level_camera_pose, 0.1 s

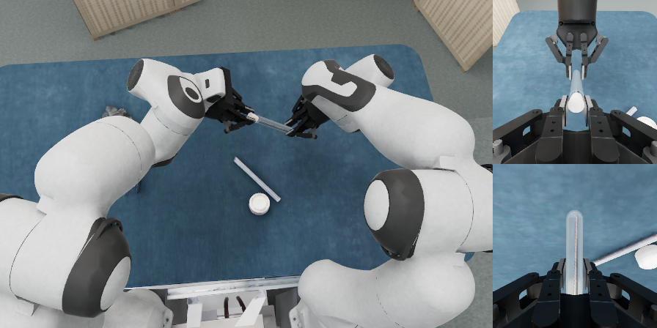R 141 1038 483, -53 85 -6, 11 0 -99, 21. L 14 936 470, 70 71 8, 11 0 -99, 19. Camera 1162, 1 94 34, 100 -1 0
R535759371447585494511500401021 L504734368570571508511500401019

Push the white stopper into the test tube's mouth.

R535759371447585494511500401000 L505735367570571508511500401000
